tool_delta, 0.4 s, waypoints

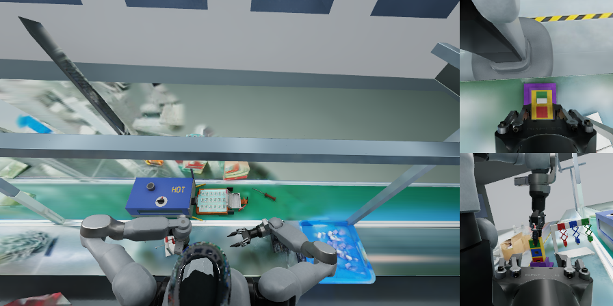R 37 1187 349, -96 5 -29, -27 22 94, 59. L -215 1232 266, -1 97 -25, -100 -1 3, 34. Camera 1348, 2 75 66, 100 -3 0

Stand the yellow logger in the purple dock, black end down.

R500500500500500500501 L497500512500500500466
